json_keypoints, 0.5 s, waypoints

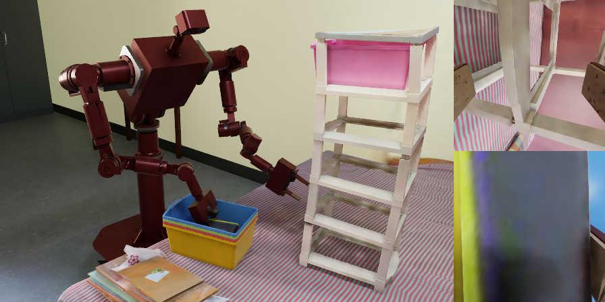R 327 -17 97, 33 24 -91, 43 -90 -8, 54. L 552 273 256, 88 28 -39, 37 12 92, 74. Camera 1510 -999 1000, -70 63 -34, 67 75 0
{"right": {"points": [288.0, -45.3, 207.0, 311.5, 16.2, 100.1, 343.2, -50.0, 94.3]}, "left": {"points": [446.3, 239.2, 302.2, 569.1, 278.0, 298.6, 534.3, 267.1, 212.4]}}

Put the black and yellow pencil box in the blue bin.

{"right": {"points": [287.7, -44.5, 201.8, 316.4, 6.2, 94.0, 337.8, -38.5, 90.2]}, "left": {"points": [446.4, 238.9, 302.3, 569.2, 277.7, 298.9, 534.3, 266.8, 212.3]}}
